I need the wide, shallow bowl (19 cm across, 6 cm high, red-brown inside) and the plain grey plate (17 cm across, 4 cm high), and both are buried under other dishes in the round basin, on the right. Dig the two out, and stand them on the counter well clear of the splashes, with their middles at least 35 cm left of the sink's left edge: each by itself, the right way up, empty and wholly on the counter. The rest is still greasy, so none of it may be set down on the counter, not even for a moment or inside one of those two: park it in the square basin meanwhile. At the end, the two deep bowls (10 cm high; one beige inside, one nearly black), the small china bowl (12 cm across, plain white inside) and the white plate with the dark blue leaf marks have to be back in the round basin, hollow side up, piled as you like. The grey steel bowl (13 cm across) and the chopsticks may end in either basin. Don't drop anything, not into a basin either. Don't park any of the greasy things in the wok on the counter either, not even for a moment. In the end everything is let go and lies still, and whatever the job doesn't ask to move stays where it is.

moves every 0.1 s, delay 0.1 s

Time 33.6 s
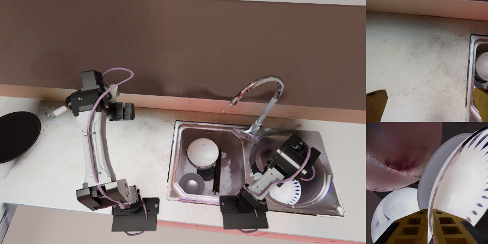C558 R614757329533594506564482426004 L436660361500589546600498504094

R489465520501489501497
R480458522500483501497
R471454524500477502497
R462453525501472503497
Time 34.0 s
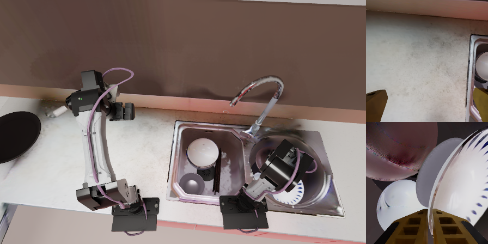C558 R611747328536593501569474432004 L436660361500589546600498504094

R458454523500470505497
R454459518499470506497
R452462514497470507497
R450465511497470508497
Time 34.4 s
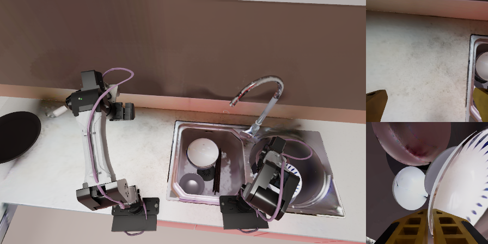C558 R601735330538593504583468454004 L436660361500589546600498504094

R450466509497471508497
R450468508497471509497
R449470507497472509497
R449473507497473510497
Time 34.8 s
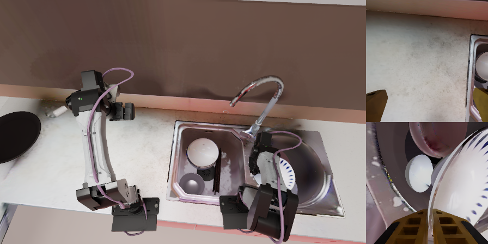C558 R589726329536593505592465483004 L436660361500589546600498504094

R449474507496474511497
R449476507496475512497
R449478506496476512497
R447482506495476513497
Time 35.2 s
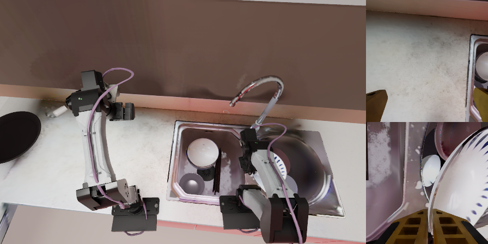C558 R577719330534594508593465514004 L436660361500589546600498504094

R446484505494477513497
R444487506494477514497
R443489507494478516497
R442494508493478517497
